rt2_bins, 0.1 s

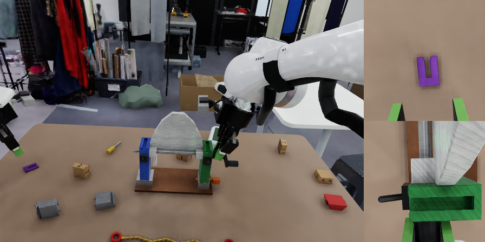R 498 -124 146, 0 26 -96, 100 -1 0, 25. L 544 504 94, 18 -18 -97, -70 -71 0, 48. Camera -115 16 593, 87 -3 -49, -1 -100 6

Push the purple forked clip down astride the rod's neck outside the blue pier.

0 128 128 128 128 128 128 255 131 126 117 128 128 128 115
